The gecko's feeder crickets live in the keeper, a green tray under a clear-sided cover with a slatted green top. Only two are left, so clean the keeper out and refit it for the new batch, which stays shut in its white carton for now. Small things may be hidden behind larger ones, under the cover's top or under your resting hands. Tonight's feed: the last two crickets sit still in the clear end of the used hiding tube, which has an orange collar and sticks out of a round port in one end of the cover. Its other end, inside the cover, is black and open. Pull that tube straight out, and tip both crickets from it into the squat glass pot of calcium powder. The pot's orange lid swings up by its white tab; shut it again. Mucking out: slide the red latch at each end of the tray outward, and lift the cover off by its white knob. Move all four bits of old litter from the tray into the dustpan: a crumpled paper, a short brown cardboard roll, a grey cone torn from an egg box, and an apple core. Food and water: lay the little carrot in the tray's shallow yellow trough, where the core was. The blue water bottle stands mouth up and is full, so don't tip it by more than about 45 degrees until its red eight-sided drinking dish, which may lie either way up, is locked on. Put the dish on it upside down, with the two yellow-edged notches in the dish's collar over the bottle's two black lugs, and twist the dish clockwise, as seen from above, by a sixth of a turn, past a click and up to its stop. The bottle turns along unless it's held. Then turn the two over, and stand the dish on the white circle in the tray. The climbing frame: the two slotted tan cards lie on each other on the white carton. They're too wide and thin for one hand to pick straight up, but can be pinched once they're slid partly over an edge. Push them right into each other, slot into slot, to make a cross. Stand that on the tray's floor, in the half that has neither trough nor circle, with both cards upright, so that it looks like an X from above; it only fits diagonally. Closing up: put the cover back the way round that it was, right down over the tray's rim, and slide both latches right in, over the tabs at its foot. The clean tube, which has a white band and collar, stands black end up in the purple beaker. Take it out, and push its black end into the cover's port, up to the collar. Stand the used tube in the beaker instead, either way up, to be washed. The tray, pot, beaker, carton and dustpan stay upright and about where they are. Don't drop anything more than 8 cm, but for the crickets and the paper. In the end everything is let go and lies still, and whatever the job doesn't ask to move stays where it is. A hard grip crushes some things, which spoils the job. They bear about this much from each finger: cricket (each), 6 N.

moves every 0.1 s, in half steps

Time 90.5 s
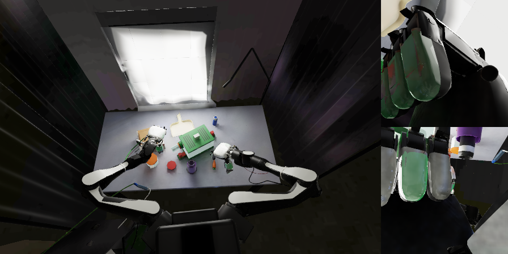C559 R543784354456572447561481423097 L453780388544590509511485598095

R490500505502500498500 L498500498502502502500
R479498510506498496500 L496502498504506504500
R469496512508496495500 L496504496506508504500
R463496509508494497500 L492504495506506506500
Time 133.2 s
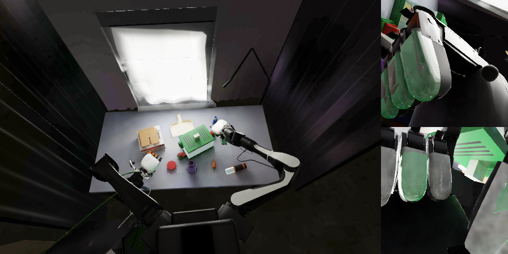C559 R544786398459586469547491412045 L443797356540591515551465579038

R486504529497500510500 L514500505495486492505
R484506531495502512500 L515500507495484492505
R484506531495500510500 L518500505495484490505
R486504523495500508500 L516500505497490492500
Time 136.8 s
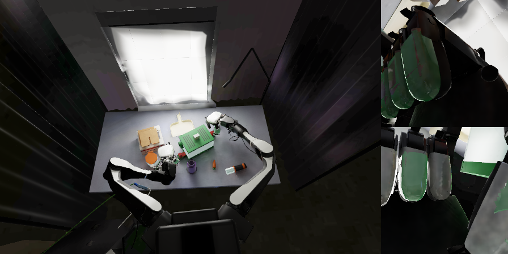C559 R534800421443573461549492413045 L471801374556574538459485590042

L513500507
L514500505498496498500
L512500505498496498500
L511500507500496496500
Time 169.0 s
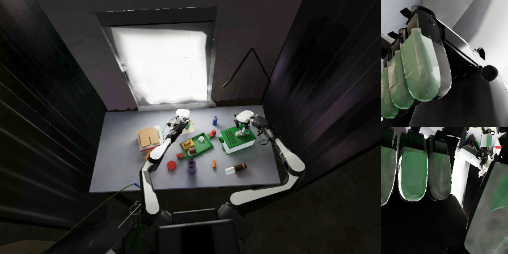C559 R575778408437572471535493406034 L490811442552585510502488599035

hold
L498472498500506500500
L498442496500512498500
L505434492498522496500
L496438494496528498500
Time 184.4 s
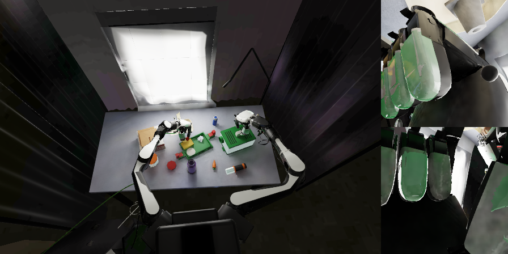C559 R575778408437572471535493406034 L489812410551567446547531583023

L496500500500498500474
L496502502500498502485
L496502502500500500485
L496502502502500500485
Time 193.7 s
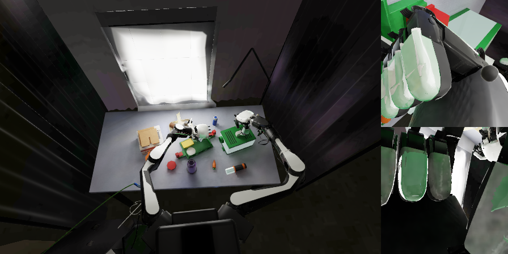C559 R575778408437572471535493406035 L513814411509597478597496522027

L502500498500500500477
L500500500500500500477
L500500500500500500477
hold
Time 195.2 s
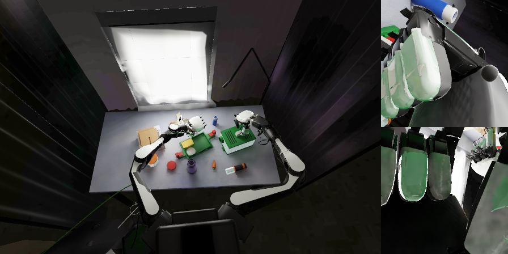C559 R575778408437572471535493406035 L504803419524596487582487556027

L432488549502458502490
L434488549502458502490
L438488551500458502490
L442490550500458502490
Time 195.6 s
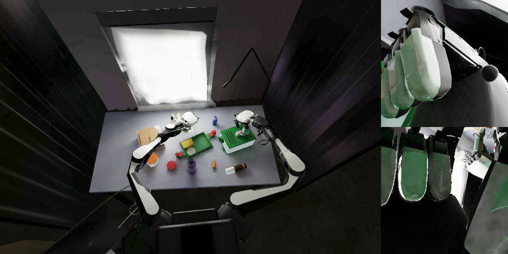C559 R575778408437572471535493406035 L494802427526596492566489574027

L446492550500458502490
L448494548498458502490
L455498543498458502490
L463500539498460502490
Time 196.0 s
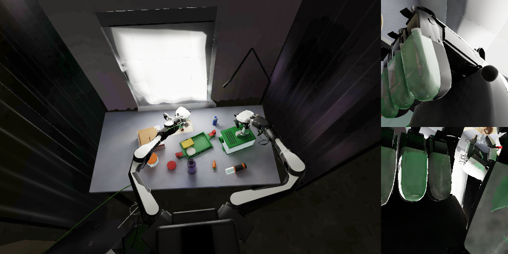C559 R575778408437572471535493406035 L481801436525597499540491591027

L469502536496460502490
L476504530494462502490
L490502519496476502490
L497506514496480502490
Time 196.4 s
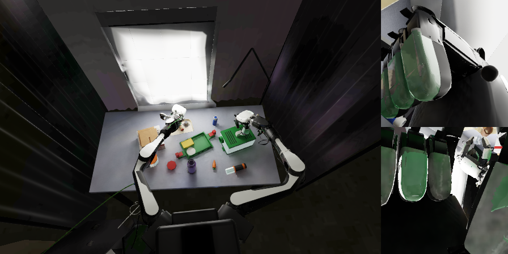C559 R575778408437572471535493406035 L475802441524597501519494598027

L499512512496478500490
L499510510498482500490
L504512504500492502490
L506516500
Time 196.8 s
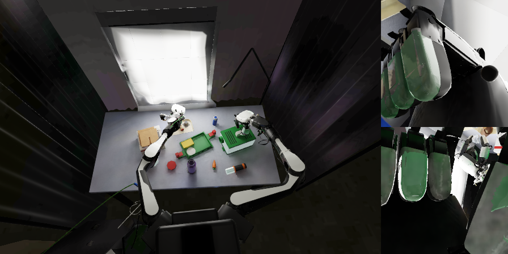C559 R575778408437572471535493406035 L475804443524597502509495599027

L504518500498498500490
L500520500
L502516502500496500490
L502514500
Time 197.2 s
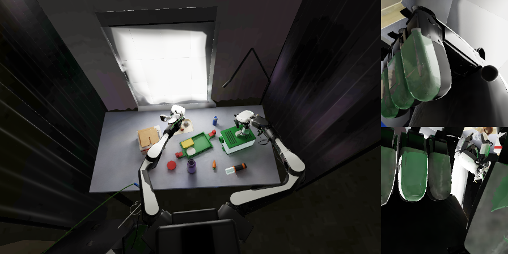C559 R575778408437572471535493406035 L474807443525597502507496600027

L504510498500500502518
L504506498498500502518
L502502500500500500515
L504498502500500498509
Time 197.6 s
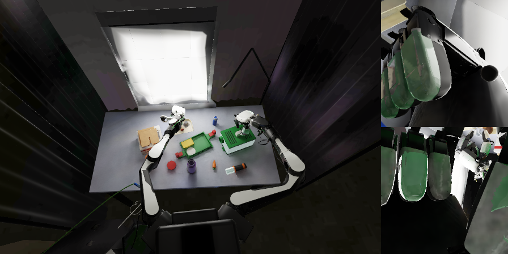C559 R575778408437572471535493406035 L474808443524597502507496600033

L502498502500502502507
L502498500500500500505
L502500500500500500505
hold
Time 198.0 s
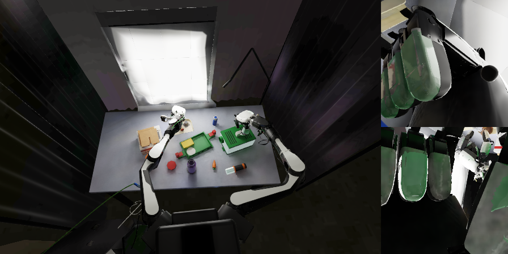C559 R575778408437572471535493406035 L474808443523597502508496600035

hold
hold
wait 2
L511476493498506498500
L521454484496514498500
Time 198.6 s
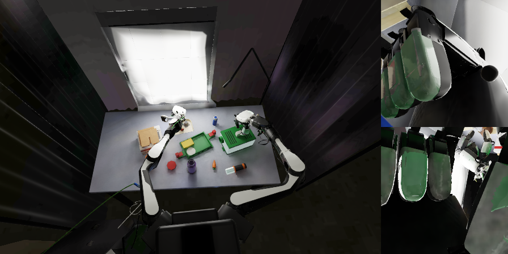C559 R575778408437572471535493406035 L476807441523597499511498599036

L536454471496526494500
L533466462496532494500
L528488448492532493505
L529502440490530493505
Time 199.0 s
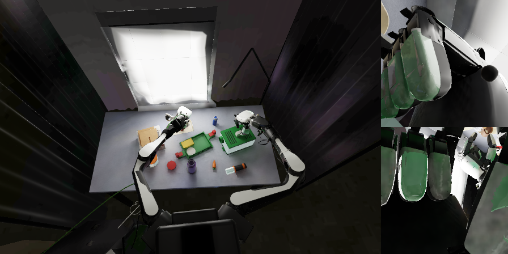C559 R575778408437572471535493406035 L485802435525597492529501596036

L522502454494522496505
L526502452496522496506
L530504444494526498506
L535504441492524495505
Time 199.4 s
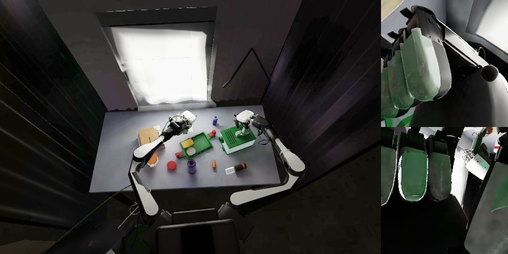C559 R575778408437572471535493406035 L492803424524595483548504588037

L537504439492524493506
L535502439494526496506
L537504437492524495506
L539504435492524497506
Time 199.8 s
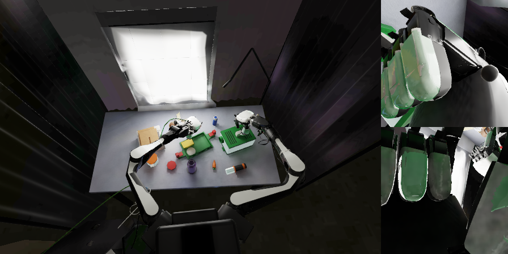C559 R575778408437572471535493406035 L500803413523594475563505578039

L541504433492526495506
L541504435492526495505
L541504435490526495506
L541504435492528497506
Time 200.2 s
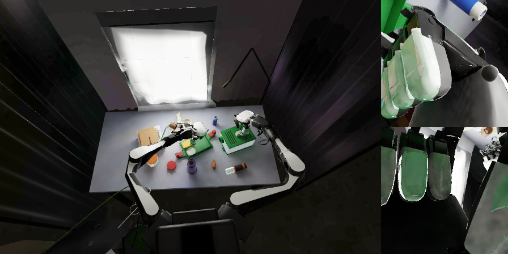C559 R575778408437572471535493406035 L508804402520593469574506567041

L541504437492526497506
L543504435492528495507
L545504433492530495506
L541504439490526495505
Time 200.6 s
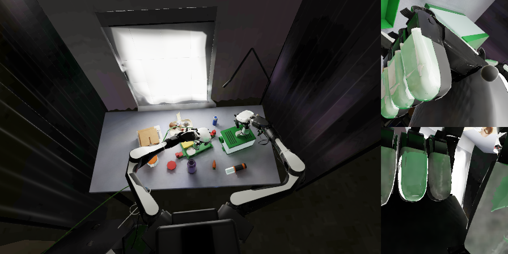C559 R575778408437572471535493406035 L515804390515591461586507550043

L545504437490530497505
L547506435492534495505
L538504449494528496505
L538504447492528497500
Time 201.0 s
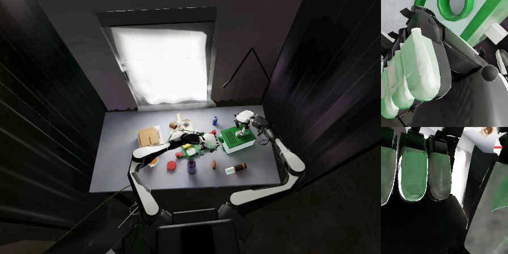C559 R575778408437572471535493406035 L523804380509589455595506532044

L538504447492532497500
L531502460492524497500
L533502460492524495500
L531502466494524496500
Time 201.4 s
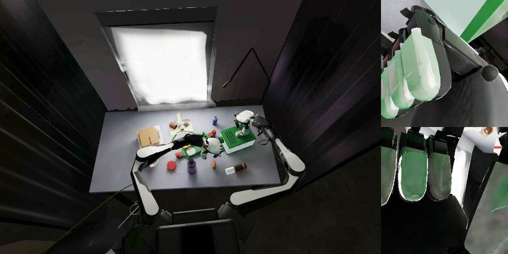C559 R575778408437572471535493406035 L528805372503587450599505515044

L529502466494524498500
L522502474496518498500
L520500477496514498500
L516500481496514498500
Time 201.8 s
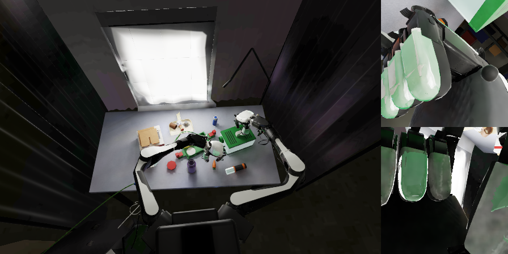C559 R575778408437572471535493406035 L532806368498585448600504503044

L513500485498514498500
L513500485498512498500
L513500487498510498500
L513500487498510500500
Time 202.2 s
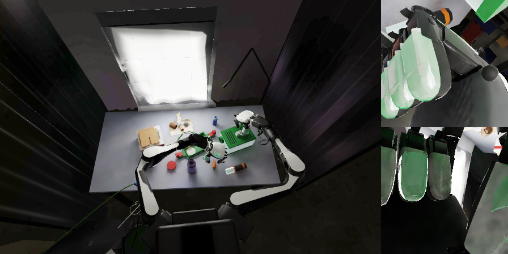C559 R575778408437572471535493406035 L534806365495585447600503496044

L513498487498510500500
L509498489498508498500
L506498494
hold
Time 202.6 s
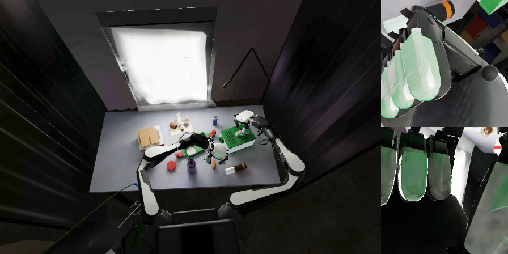C559 R575778408437572471535493406035 L535805364493584446600502491045

hold
hold
hold
L498516496
L496530494
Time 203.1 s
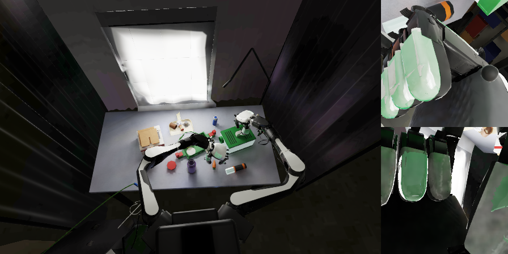C559 R575778408437572471535493406035 L535806364494585447600502491045

L497536492
L497528492
L498522496
L498518496
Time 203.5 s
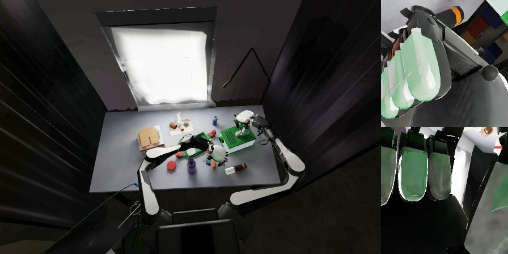C559 R575778408437572471535493406035 L535811363493584447600502491045

L500518498
L498518496
L498518496
L498518496
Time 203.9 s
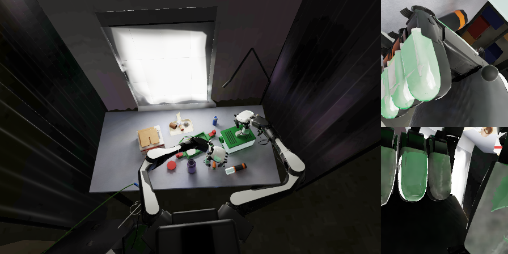C559 R575778408437572471535493406035 L535814362493584447600502491045

L500514498
L500508498498500502460
L500502500498500502460
L500500500500500500466
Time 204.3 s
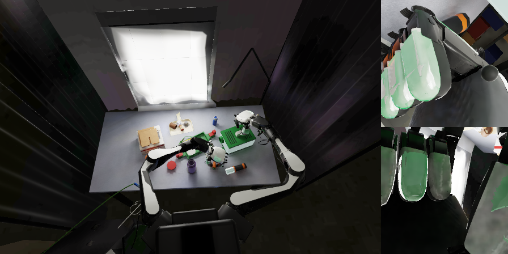C559 R575778408437572471535493406035 L535815362493584446600502491021

L500500500500500500483
L500500500500500500483
L498500500500500500483
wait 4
L495474508502490500490
L493448513502480502490
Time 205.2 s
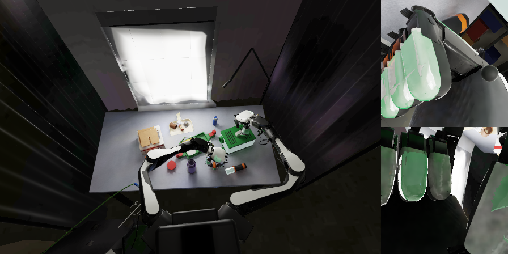C559 R575778408437572471535493406035 L535815362494584445600503493021

L484438523502470500490
L479442533504464498490
L471454536504458500490
L467460536504458502490
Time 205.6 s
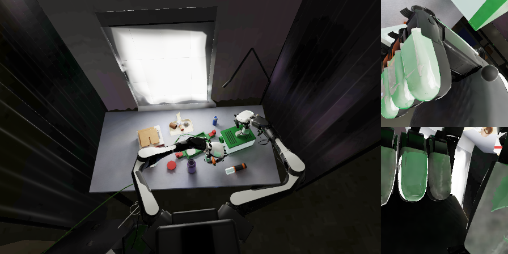C559 R575778408437572471535493406035 L533804365507583444598504519021

L465462537504458500490
L465460539504460500490
L461462543504460500490
L460464547506460500490
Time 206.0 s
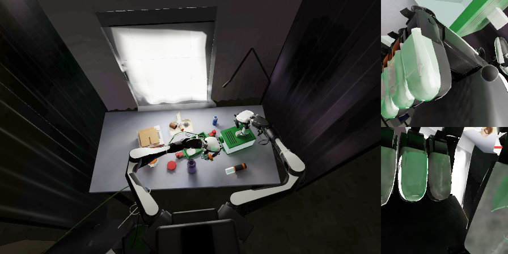C559 R575778408437572471535493406035 L527798371521583447589506544021

L458466551506462498490
L458470553506466498490
L451476556504466498490
L445482562506468500490
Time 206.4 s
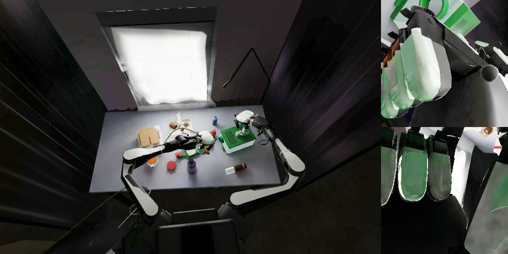C559 R575778408437572471535493406035 L520794379533583454576505565021

L439492563506468500490
L437500563504468502490
L450504546504478502490
L448512544504476504490
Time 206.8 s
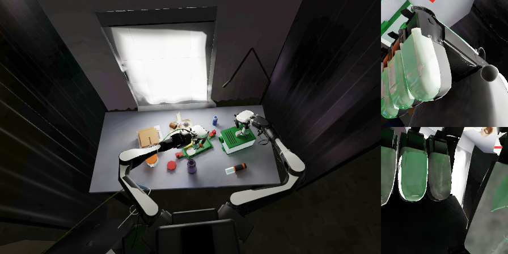C559 R575778408437572471535493406035 L512793389542583463563504578021

L444518546500470502490
L438526549502468506490
L438528545502464506490
L449528536502462504490
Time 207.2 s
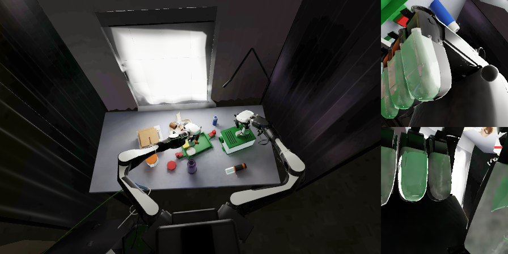C559 R575778408437572471535493406035 L503797397549583472543504590020

L460526529502462504490
L468524524502462504490
L473522518502462502490
L483520509500464500490
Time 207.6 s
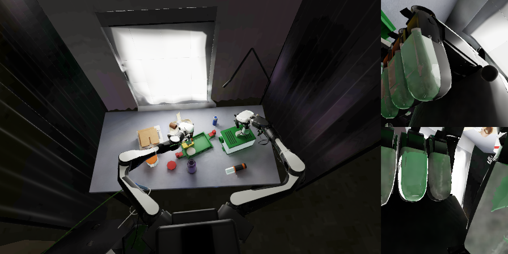C559 R575778408437572471535493406035 L496800402554583488517504599020

L488518503500464502490
L492516501500462502490
L496516500500462502490
L498514498500462500490
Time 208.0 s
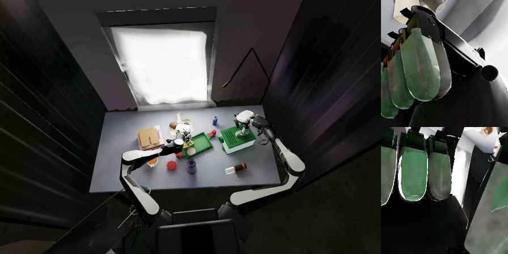C559 R575778408437572471535493406035 L493803403555583503490503599020

L500514496500462500490
L502514494498464502490
L503516492498468502490
L506518494500476500490
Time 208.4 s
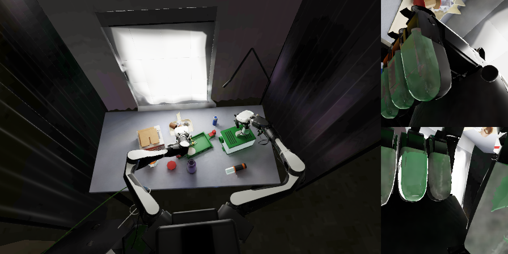C559 R575778408437572471535493406035 L492805402553583515467505594020

L504518496500484500490
L502516498500490502490
L502516500
L504516500
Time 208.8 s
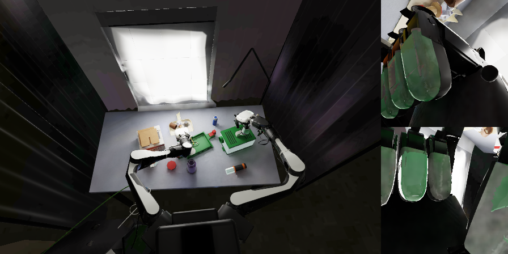C559 R575778408437572471535493406035 L493808402552583518461504592020

L504518500
L502516500
L500510502500502500519
L500504500500502500519
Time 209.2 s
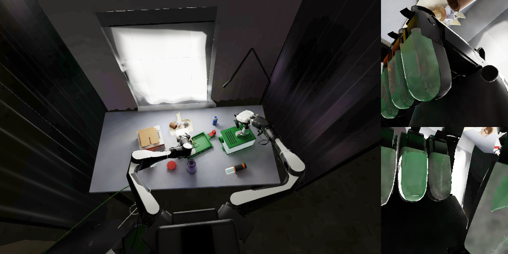C559 R575778408437572471535493406035 L493810402552584518461504592023

L500502502500500500516
L498502502500498500510
L498502502500498500507
L500502500500500500505
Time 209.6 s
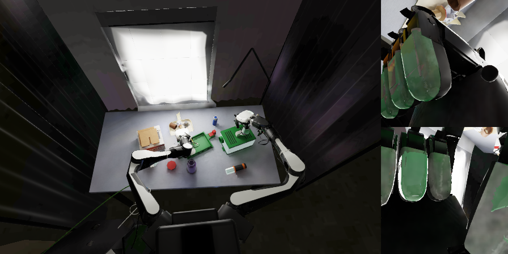C559 R575778408437572471535493406035 L493810402552583518461504592030

L500500500
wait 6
R497500508 L496490502
R495498514500502500500 L492478503500500496500
R492498519 L488470505500502494500
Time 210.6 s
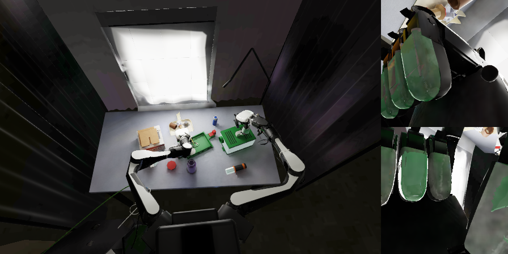C559 R575778409437572471534492406035 L493808402553583517462505592030

R492496521500502498500 L483464511500500494500
R490496523 L479466510498500496500
R490496523502502496500 L481466511498500494500
R488496521 L485468509500500494500
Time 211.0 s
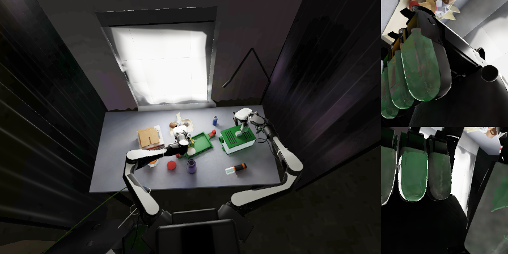C559 R574777412437573472532491406035 L490803403556581516463507593030

R486498525500504496507 L483468509501502492500
R486498529500506496507 L481468509499502488500
R483500533502506494506 L479468510499502486500
R479500533504506494505 L475466514499502488500
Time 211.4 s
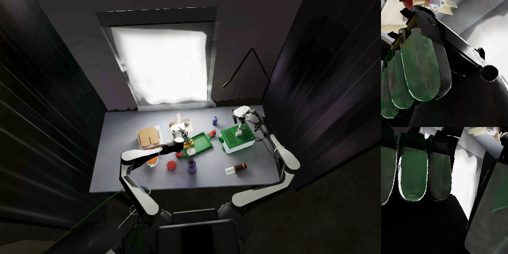C559 R572777417438574475526489404036 L489798404562577514466511593030

R481500533504506494505 L475466512499502488500
R480500531502506494510 L481468513499502484508
R478502530502506494510 L483472513499504484508
R476502530502506494508 L483474513499504484507
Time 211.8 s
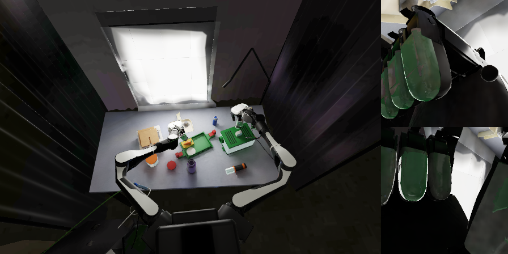C559 R569778422439576479520489403040 L487793406570570510471516594033

R474502530502506494506 L483474513499504484505
R478502526502504494505 L483476513501502486500
R476506524503504492510 L483478513501502486508
R476508524503508492510 L487478511499504484508
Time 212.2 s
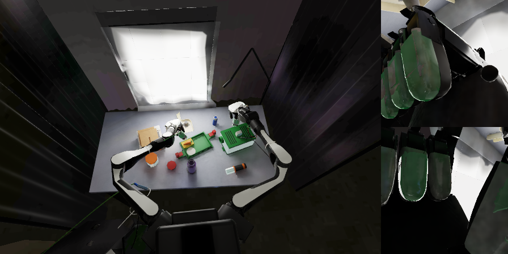C559 R566779427440578483514490401043 L486789407577563507476519595035

R474508526501506492509 L489478511499504484507
R472508524501506492507 L489478513501504484506
R474508522500506494506 L489480513501504486505
R474510522501506490510 L491484511501504486509
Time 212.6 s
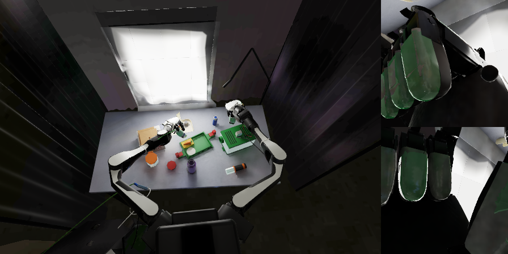C559 R562780431443581488507490401047 L486786408584554503482522596038

R474510522501508492509 L491486509501504486509
R474512522501508490508 L493486508499504486508
R472512522501508492506 L491488507499504486506
R472512522501510492506 L491488507501504488505
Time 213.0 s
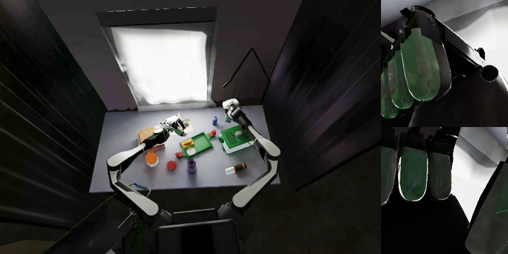C559 R559781435445583492500491400050 L487783409588547500487524596042

R477510516501508492505 L492492505501502490505
R477512516501506492506 L494492506501504490509
R475512516501508492506 L496490506501504488508
R473512518501510492506 L497488508501504488507
